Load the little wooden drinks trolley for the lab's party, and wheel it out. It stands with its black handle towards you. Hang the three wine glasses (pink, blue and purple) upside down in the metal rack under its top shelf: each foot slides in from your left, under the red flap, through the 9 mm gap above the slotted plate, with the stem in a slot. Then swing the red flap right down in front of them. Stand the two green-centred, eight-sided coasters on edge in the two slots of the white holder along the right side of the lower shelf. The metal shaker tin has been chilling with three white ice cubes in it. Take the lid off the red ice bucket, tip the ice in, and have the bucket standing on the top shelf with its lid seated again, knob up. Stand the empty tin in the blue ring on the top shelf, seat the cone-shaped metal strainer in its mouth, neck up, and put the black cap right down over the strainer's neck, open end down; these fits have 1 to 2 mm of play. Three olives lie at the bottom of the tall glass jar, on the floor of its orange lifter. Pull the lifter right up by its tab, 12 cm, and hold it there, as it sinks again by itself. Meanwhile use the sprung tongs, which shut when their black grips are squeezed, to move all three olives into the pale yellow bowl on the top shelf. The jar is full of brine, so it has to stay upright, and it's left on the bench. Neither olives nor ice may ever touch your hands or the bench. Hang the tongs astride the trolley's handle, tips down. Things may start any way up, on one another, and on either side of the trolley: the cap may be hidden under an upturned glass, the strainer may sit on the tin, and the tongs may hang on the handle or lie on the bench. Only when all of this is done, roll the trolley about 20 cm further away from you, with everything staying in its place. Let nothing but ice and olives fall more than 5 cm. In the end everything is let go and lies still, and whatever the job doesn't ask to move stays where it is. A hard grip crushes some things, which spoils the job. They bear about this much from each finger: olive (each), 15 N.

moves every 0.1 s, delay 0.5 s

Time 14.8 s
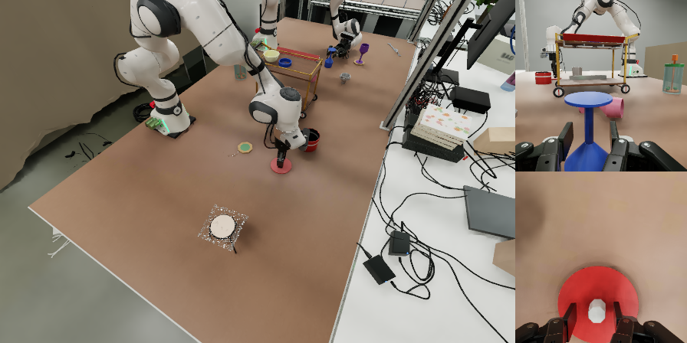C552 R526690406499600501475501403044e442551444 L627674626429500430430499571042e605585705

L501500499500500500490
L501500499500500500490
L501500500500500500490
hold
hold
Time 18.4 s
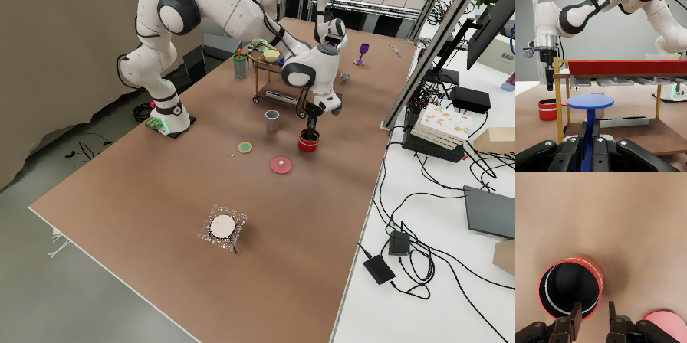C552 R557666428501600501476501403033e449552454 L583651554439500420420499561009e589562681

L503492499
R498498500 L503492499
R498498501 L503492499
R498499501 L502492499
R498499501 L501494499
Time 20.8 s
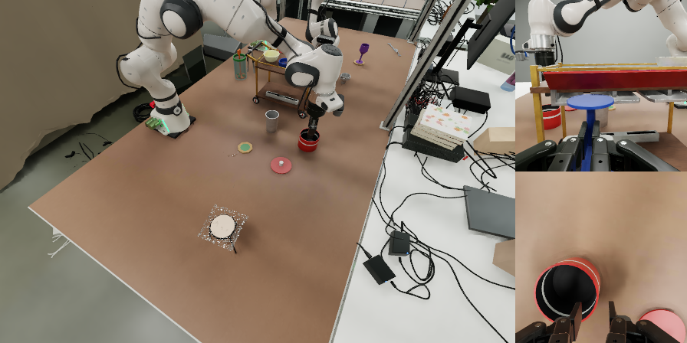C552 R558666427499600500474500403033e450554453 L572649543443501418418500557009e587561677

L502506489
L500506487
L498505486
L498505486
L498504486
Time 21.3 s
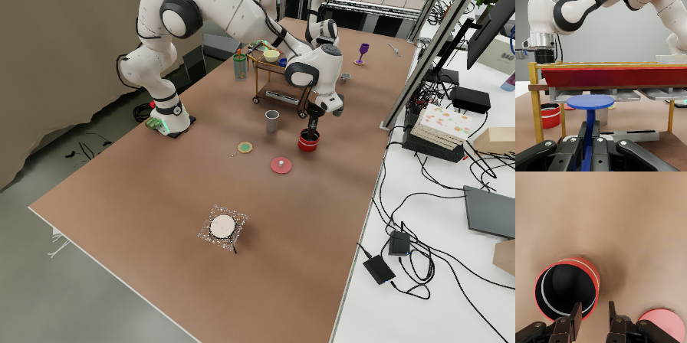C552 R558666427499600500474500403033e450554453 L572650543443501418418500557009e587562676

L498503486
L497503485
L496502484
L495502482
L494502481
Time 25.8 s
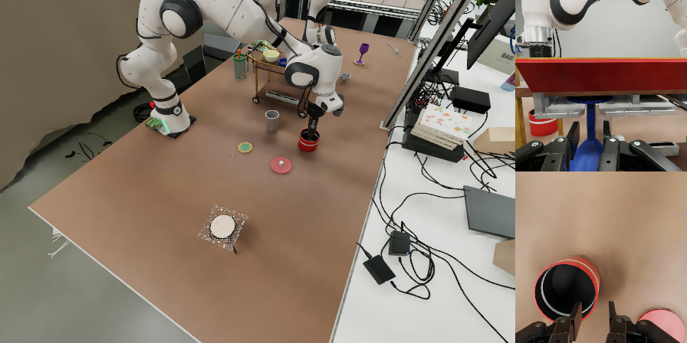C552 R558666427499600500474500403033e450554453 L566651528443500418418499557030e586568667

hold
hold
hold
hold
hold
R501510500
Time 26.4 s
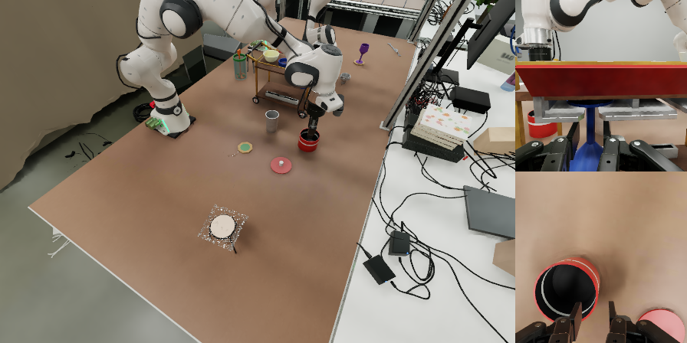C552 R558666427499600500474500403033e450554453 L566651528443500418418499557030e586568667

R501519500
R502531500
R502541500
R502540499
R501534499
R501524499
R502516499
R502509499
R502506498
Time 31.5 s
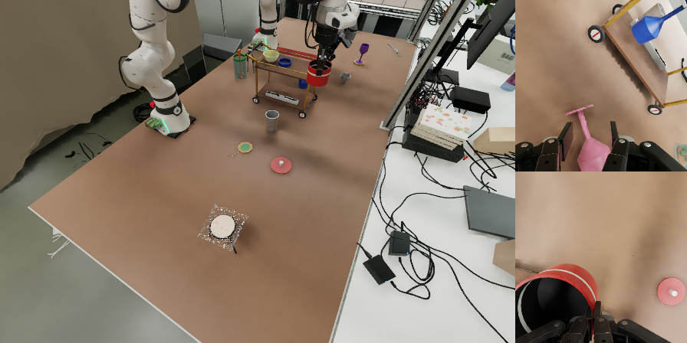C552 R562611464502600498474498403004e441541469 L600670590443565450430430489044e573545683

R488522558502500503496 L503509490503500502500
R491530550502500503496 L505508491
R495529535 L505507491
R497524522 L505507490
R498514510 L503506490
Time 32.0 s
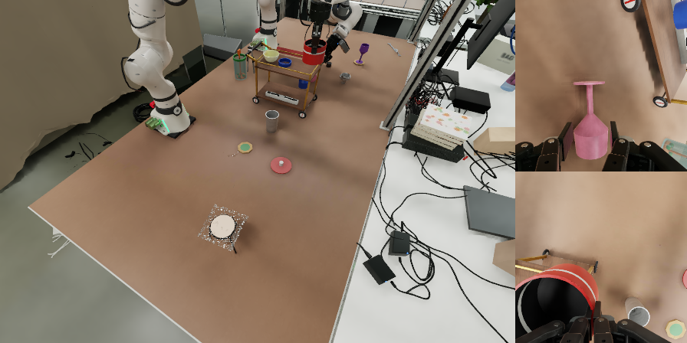C552 R560606490502600499474499403004e440540476 L596673592440571463437429467044e572546679

R497505503 L502505492
R496500500 L501503495
R496498500
R496498500
R495498500 L500498502
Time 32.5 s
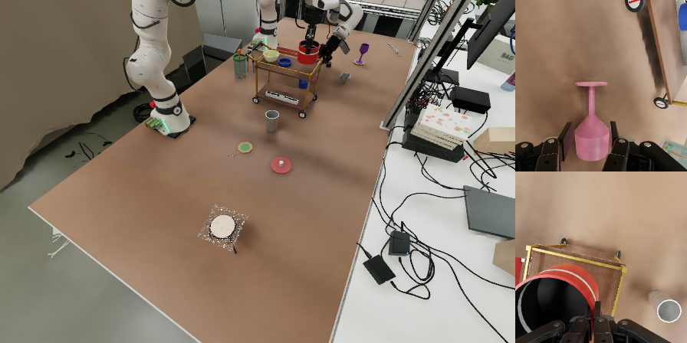C552 R559616505499600500474500403004e442541479 L597674591439571464438429467044e573547678

R495498500 L500498502
R495498499 L499498502
R495498499 L499498502
R496498498 L499498502
R497498498 L499498502
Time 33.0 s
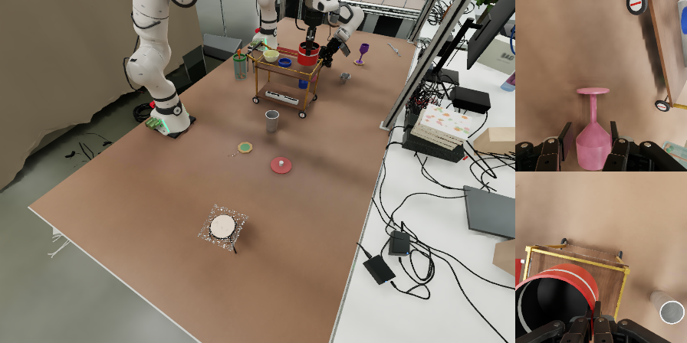C552 R559616505499600500474500404004e442541479 L598676589438570465438429467044e575549677

R498499499 L499498502
L499498502
L499498502
L499498502
L499499502
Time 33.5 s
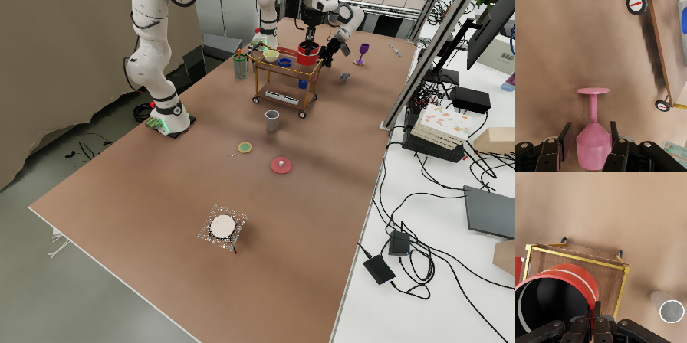C552 R558616505500600500474500404004e442541479 L598676589438570465438429467044e575549677

L498499502
L499500502
hold
hold
hold
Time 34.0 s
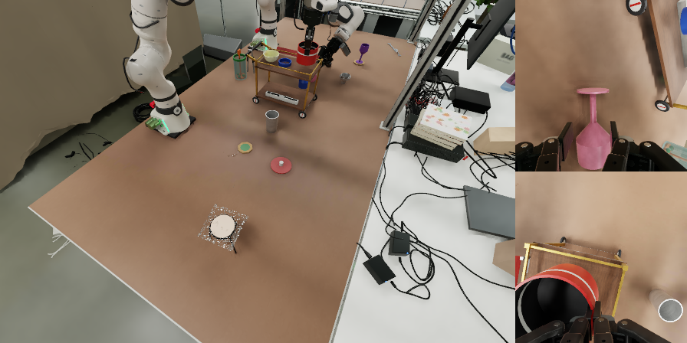C552 R558616505500600500474500404004e441540479 L598675589439571465438429467044e574549677

hold
hold
hold
R500506501
R499513501
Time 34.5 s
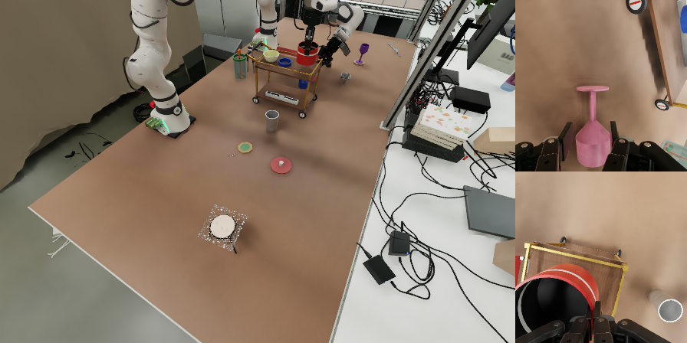C552 R558616505500600500474500403004e441540479 L598675590439571465438429467044e574548677

R498520501
R497524501
R498522501
R498517500
R499513500
R500510500
R501509500
R501508500
R501507500
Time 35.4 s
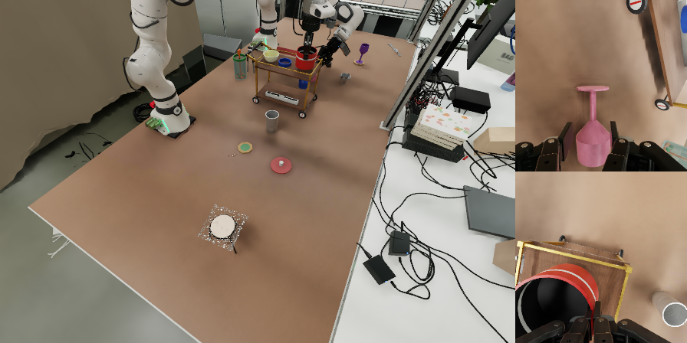C552 R557622505500600501475500403004e441540479 L598675590439571465438429467044e574548677

R501505500
R501504500
R501504500
R501504500499501500526
R501503500499501500526
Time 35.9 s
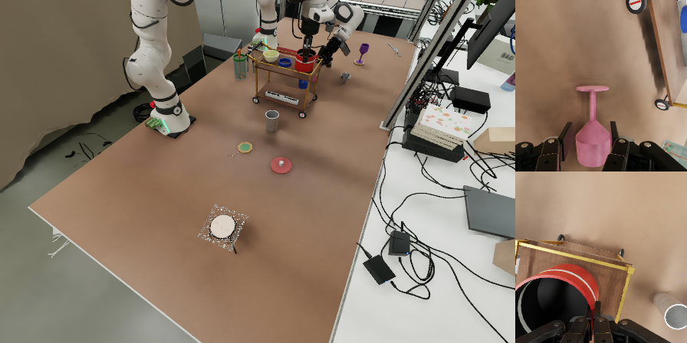C552 R557625505500600501475501403004e441540479 L597675590439571465438429467044e574548677

R501503500499501500524
R501502500499501500514
R501502499
R501502499
hold
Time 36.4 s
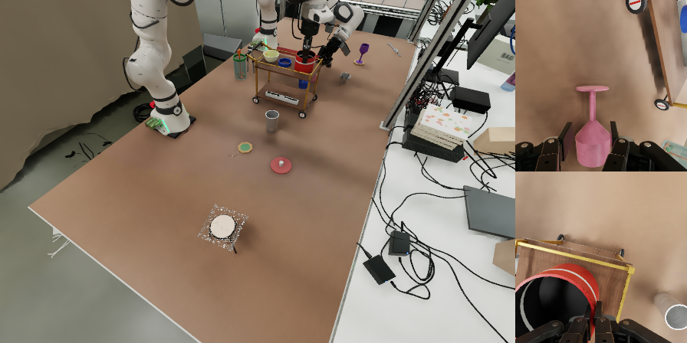C552 R557625505500600501475501403012e441540479 L597675590439571465438429467044e574548677

hold
hold
hold
hold
hold
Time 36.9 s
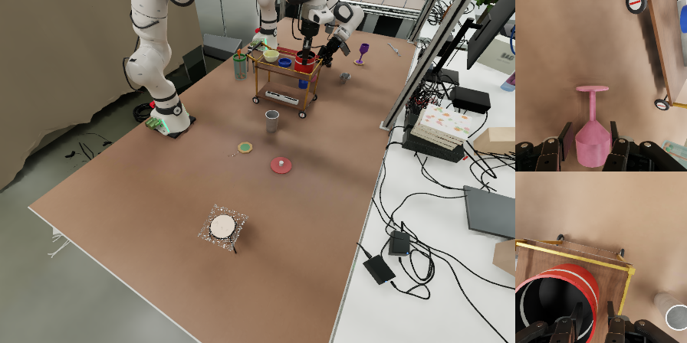C552 R557626505499600501474501403031e441541479 L597675590439571465438429467044e574548677

hold
hold
hold
hold
L494508497
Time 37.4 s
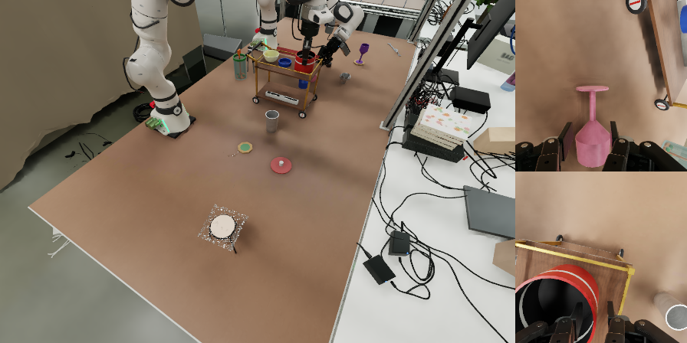C552 R557626505500600500474500403031e441541479 L598675590439571465438429467044e574548677

L488516494500498499500
L479526490
L472533487
L473532486
L477528486
L484520489
L489515491
L493509494
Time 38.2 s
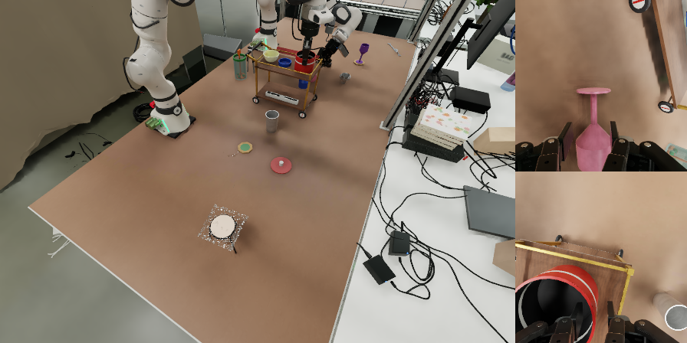C552 R557626505500600500474500403031e441541479 L594679588440572465437430466044e575549676

L495506496
L496504497
L497503497
L497503497
L497504498
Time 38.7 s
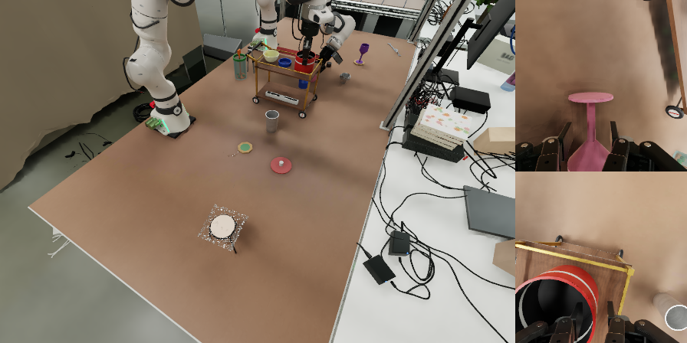C552 R557626505500600500474500403031e441541479 L588686585440572465437430466044e576552673

L498504499499499501460
L499503501500500500460
L501501502500500500460
L501500501500500500467
L501499501500500500476
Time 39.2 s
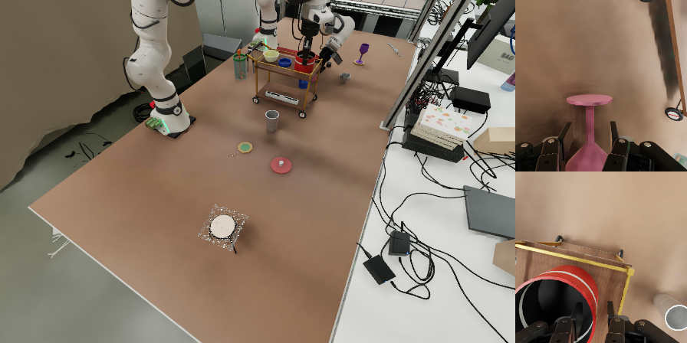C552 R557626505500600500474500403031e441541479 L588687584440571464438430466044e576552673

L500499500500500500485
L500499500500500500491
L500499500500500500491
L500499500500500500491
hold
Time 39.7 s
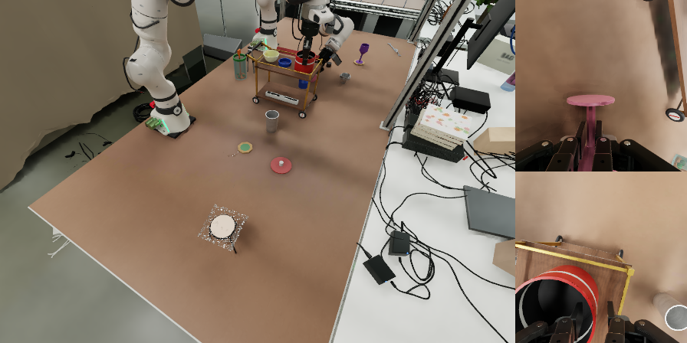C552 R557626505500600500474500403031e441541479 L587688584440571463438429466009e576552672

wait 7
R500490501 L500489500
R500480501 L500480500
R498469500500500499500 L499473501495503501491
R496462499499501499500 L496468503491506502491
R485463494494505494517 L487466505481513503491
R475466490489509489517 L481465507472518503491
R458475483484515482526 L473465506465520503491
R445484477480519475516 L467464505461520502491
R433497470479521471522 L461464501459518501491
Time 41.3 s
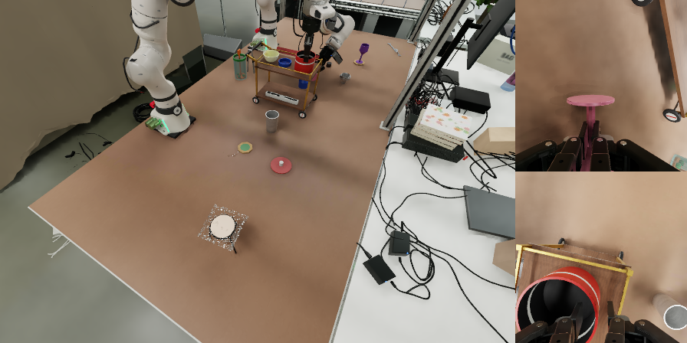C552 R559620505501600500474500404031e439539480 L588683583440570462436429470009e575551674

R424507463480521468515 L458463498457517501491
R421519460483519468515 L454463494456515500491
R421527458485517468508 L453464491455514499491
R424536460488514471514 L452465487455511499491
R428542462490512473507 L451466484454509499491
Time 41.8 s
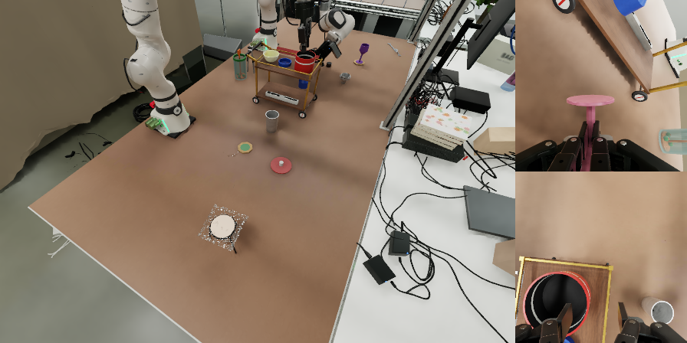C552 R552610502521596479457490410062e423532483 L580672584429551452436425516009e576549679

R434551464493509477508 L449466478453506499491
R440557464495507482500 L448466474453504499491
R448567466498504489500 L450468469456502499491
R455573468500503494500 L454470466460500499491
R466579472501501497500 L466474470470499501491
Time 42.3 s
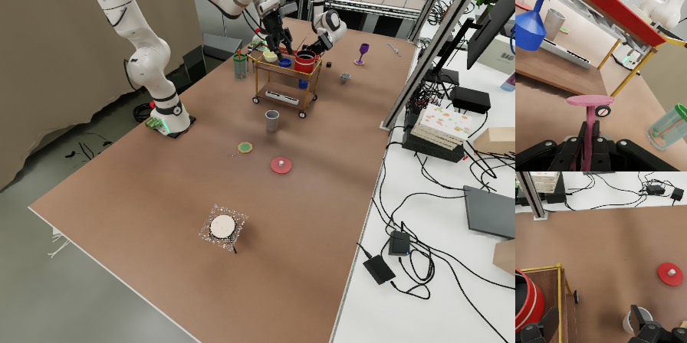C552 R530618491546575453435493425086e397525487 L562661580420525445441450563009e579551682

R475585477 L477479476478498502491
R485583485503500502500 L490485484486499502491
R491579491504501503500 L499489489492499502491e515516506
R496563494503502503500 L504490492495499502491e514514509
R500548498503502503500 L505491493496499502491
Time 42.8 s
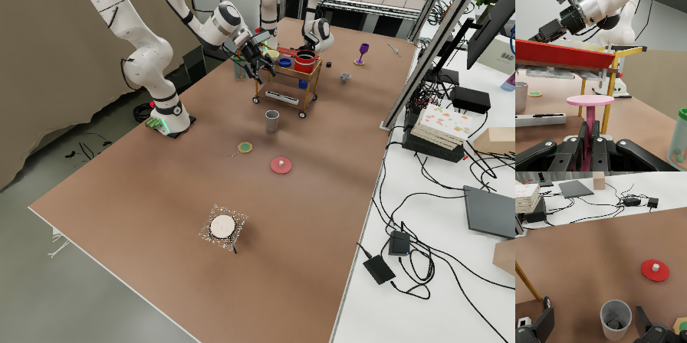C552 R514640479556562445430499429088e392525489 L542652570419499442442491581009e584556681

R501531501502501502500 L505492495497500502491
R500519501 L505493496498500502491
R498511500 L504495497
R496507499 L502497499
R495505498
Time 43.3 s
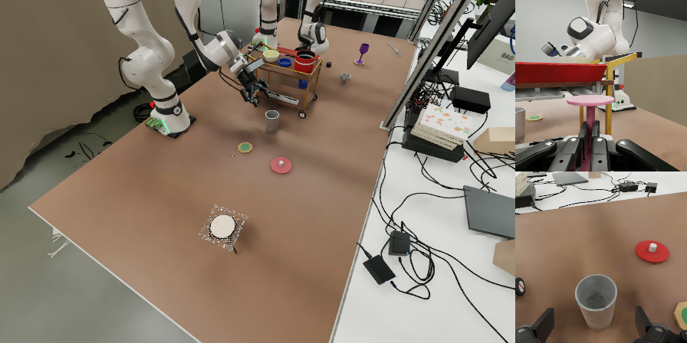C552 R510661474556563446430500428088e408526485 L539651567419493441441498581009e587560680

R494505498
R494506498
R494505497
R495504498
R496502498
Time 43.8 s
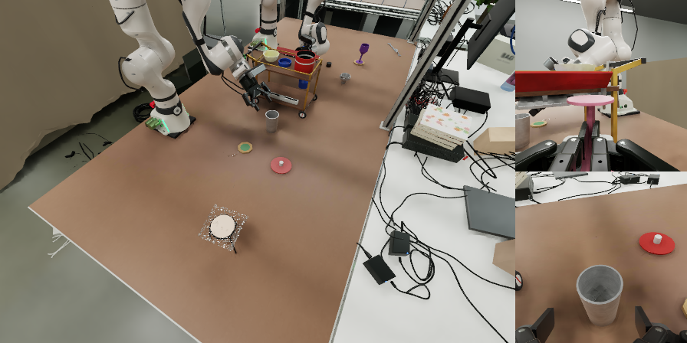C552 R512666475555564446430501429088e416528482 L540648566420490441441500580009e590562682

R498500499
hold
hold
hold
hold
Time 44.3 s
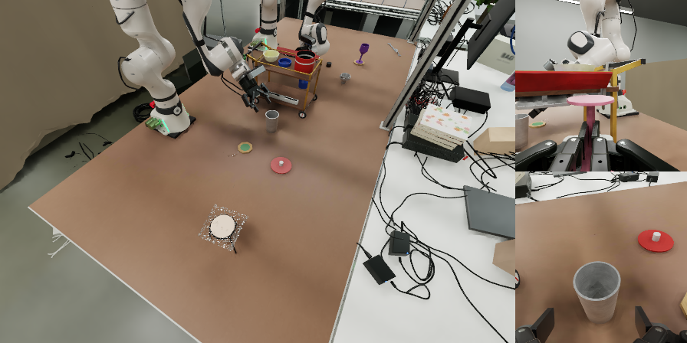C552 R511668475554564446430500429088e416528482 L540648566420490441441499581009e590563682

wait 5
L498501496
L496501492
L494501487
L493501484
L495502485
L497504486500499500491e508513498
L499505489e511515501
L500506491499498502491
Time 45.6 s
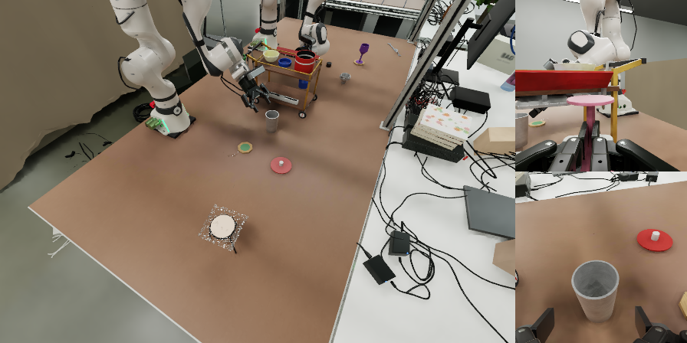C552 R510668475554564446430500429088e416528482 L539649565419491442442499581009e590563682

L501504495498498503491
L502503496498498504491
L503502497498498503491
L503502497498498503491
L502502495498498502491
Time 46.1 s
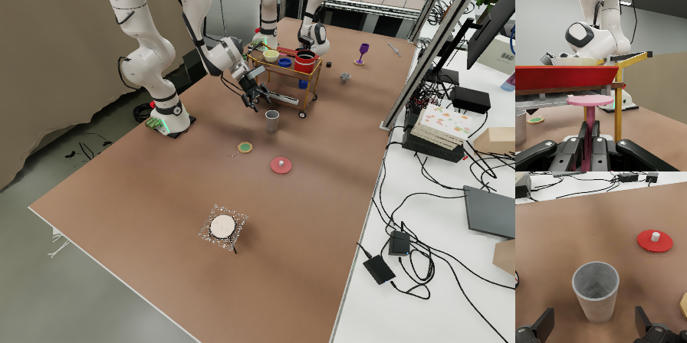C552 R511667474555564446430500429088e416528482 L537650561418495442442500582009e589563679

L501502492498499502491
L499502491498499502491
L498501490
L496501489e511516501
L495501488e511517501
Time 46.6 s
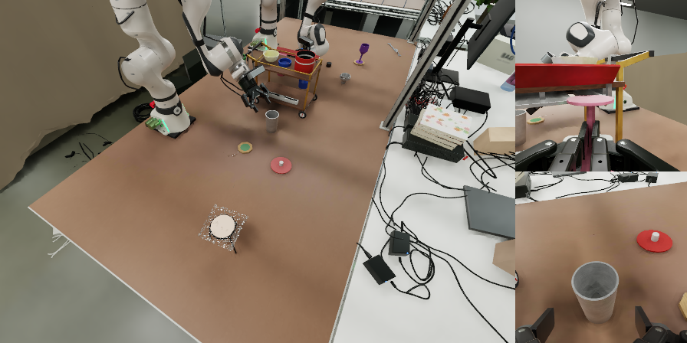C552 R510668474555564446430500429088e416528482 L537650561419494442442499581009e590565679

L495500487
L495500487
L495500486
L493500484
L490500482
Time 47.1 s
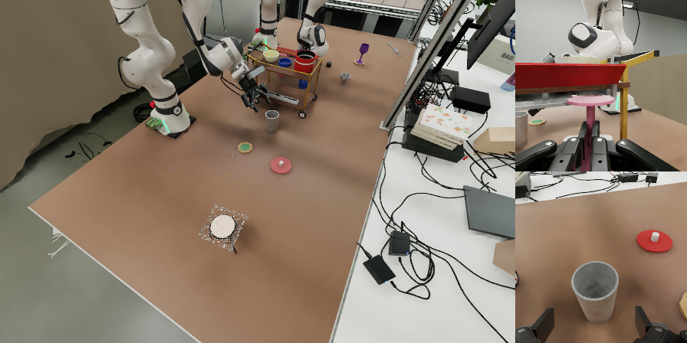C552 R510668474555564446430500429088e416528482 L536650558419493442442500581009e591567679

L488500480e507519492
L488500480e508519493
L489500482
L491501485
L493502488
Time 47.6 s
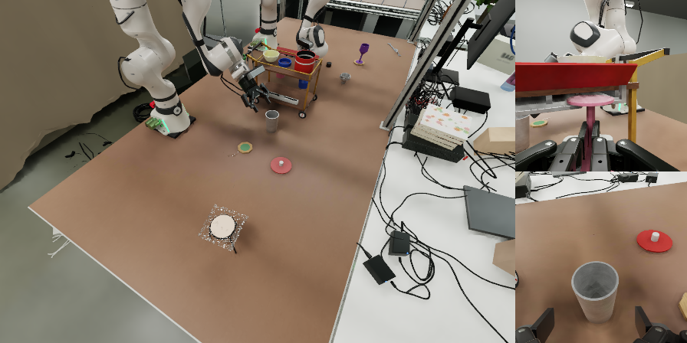C552 R510667474555564446430500429088e416528482 L535650554419493441441501581009e593570678

L494502491
L496501493
L497501495e505511500
L498501496e505510501
L498501497
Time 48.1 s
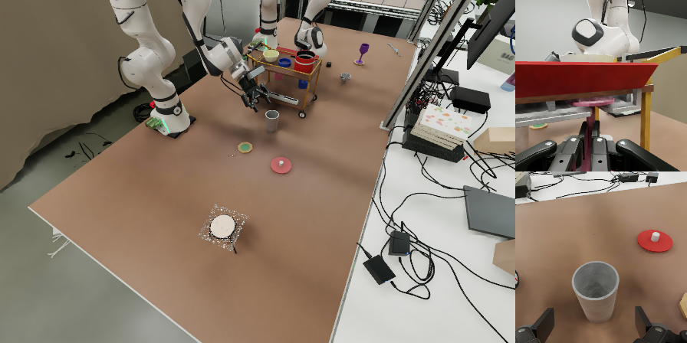C552 R510667475555564446430500429088e416528482 L531650549419493441441501581009e594573676

L499501498
hold
hold
hold
hold
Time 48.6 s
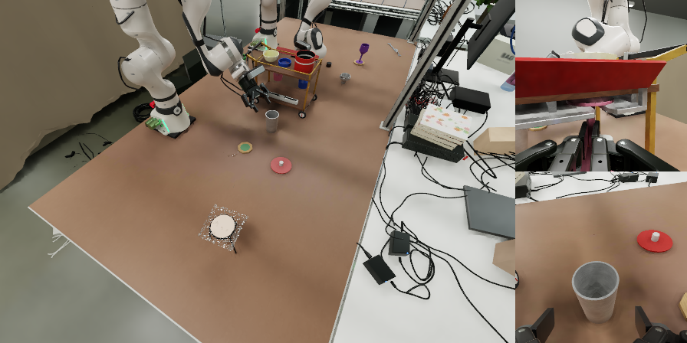C552 R510667475555564446430500429088e416528482 L531650548419493442442501581009e594574675

hold
hold
hold
hold
L500501500501500500520
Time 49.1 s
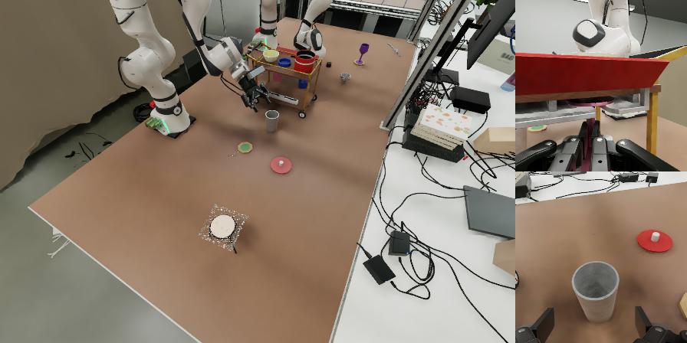C552 R510667475555564446430500429088e416528482 L530650547419491442441500581009e595576675

L500501500501500500520
L500501500501500500520
L499498501500500500512
L499498501
L499498501
L499498501
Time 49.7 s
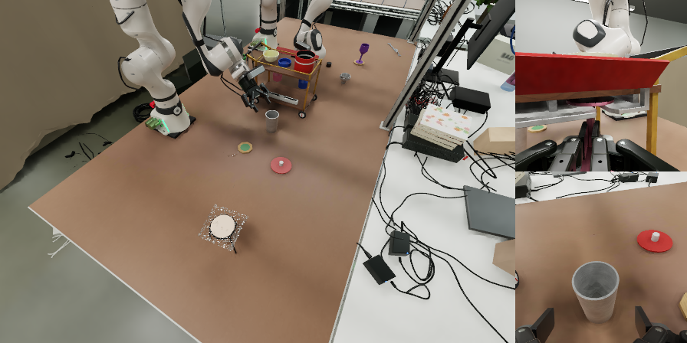C552 R510667475555564446430500429088e416528482 L531651547419491441441499581017e595577675

L499498501
L499498501
L499498501
L499498501
L499498501
L499498501
L499498501
L500498501
L500498501
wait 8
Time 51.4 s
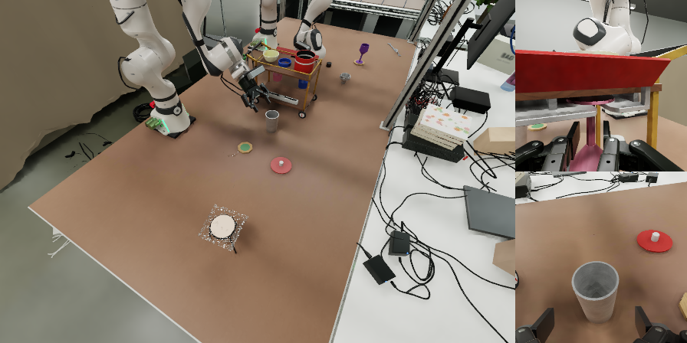C552 R510667475555564446430500429088e416528482 L530651547419492442441499581029e595576675

hold
R505505496
R509511492
R516518486
R522526483
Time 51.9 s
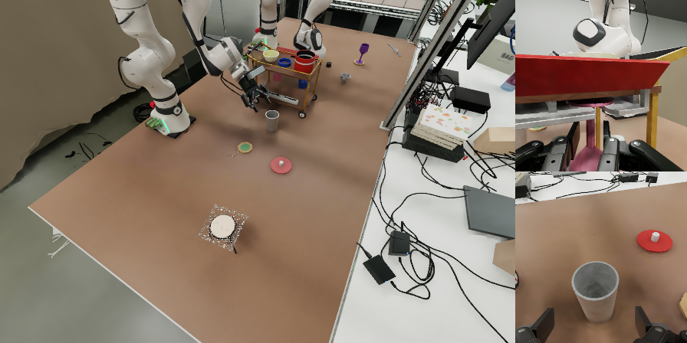C552 R510667474555564446430500429088e417528481 L530650547419492441441499581029e595576675

R527532481
R530536480
R527533483
R524530487
R519524492
R517519494
R514514496
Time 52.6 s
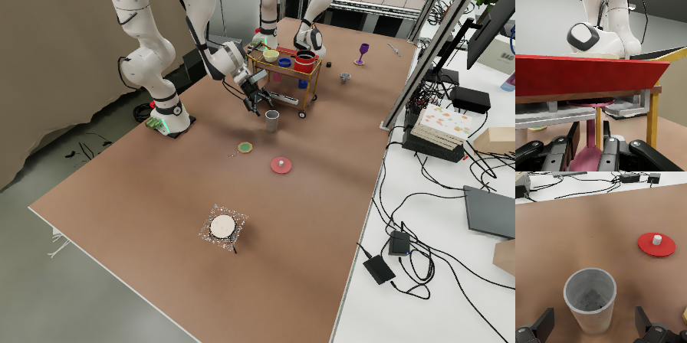C552 R515671468555564446431500428088e422530478 L530650547419492441441499581029e595576675

R511510497
R509508497
R508507497
R508507497
R508507497
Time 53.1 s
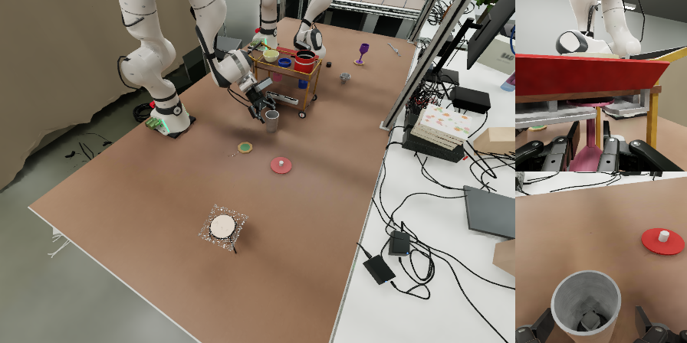C552 R519678465554565447430499428088e430534473 L530650547419492441441499581029e595576675

R507508498500501499460
R505507500500501500460
R503504502501500500460
R502501502500500500460
R500498501500500500460
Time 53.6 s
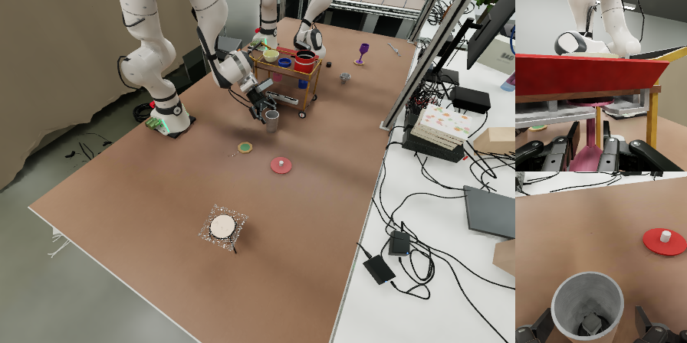C552 R520678464555564446430500428088e432535472 L530650547419491441441499581029e595576675

R499498501500500500460
R499498501500500500460
R499498501
R499498500
R499498500
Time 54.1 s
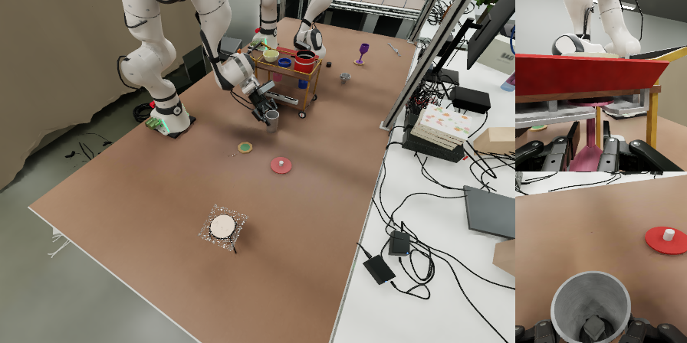C552 R521680464554564446430500429063e434536471 L530650547419491441441499581029e595576675

R499498499
R499498499
R499498499
R499498499
R499498499
R499498499
R499498499
R499498499
R499498499
R499498499
R499498499
R499498499
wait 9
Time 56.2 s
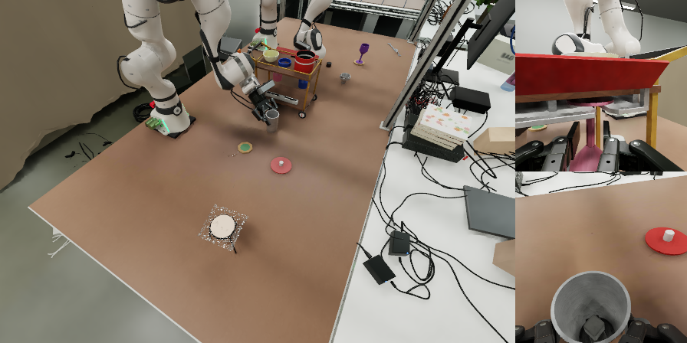C552 R521680464554564446429500429063e434536471 L530650547419492441441499581029e595576675

R500492501 L506501507
R500483501 L512501514
R500471502 L521501525
R499461504 L529500535
R498445510 L535501543502501496510e504484537
R496432517 L538503547505501493510e499475540
R496421524 L549505547512502487521
R496413528497498499490 L558507545518502482513
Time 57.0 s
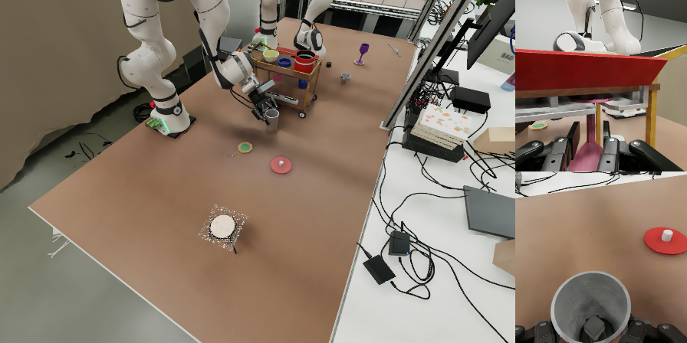C552 R521678464554565446429501430063e431535472 L532651548420491441441499581029e595576676

R497411532497497499490 L567509539522502478521
R497412534497497499490 L572509535525501476512
R499416538498498500490 L575511529526501475516
R501421540500499501490 L578512523526500474510
R506426545505501504490 L581514518526499475514
